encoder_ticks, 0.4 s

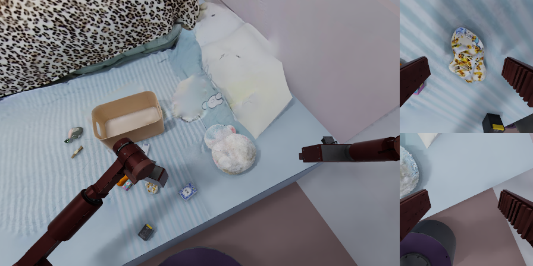R joints 150 -60 -96 -112 32 112 16, 544 -379 200, 34 0 -94, 0 -100 1, 76. L joints 33 91 -47 -89 -15 106 -24, 506 193 54, 1 0 -100, -36 -93 0, 81. Base. Head 0 60. Camera 295 -1 784, 50 0 -87, 0 -100 0
3751,1364,961,773,2417,3318,2234,76,2419,3089,1508,1038,1880,3257,1776,81,0,0,2048,2048,2733

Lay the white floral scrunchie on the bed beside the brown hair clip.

3751,1364,961,773,2417,3318,2234,76,2440,3086,1512,1081,1884,3197,1780,81,0,0,2048,2048,2733
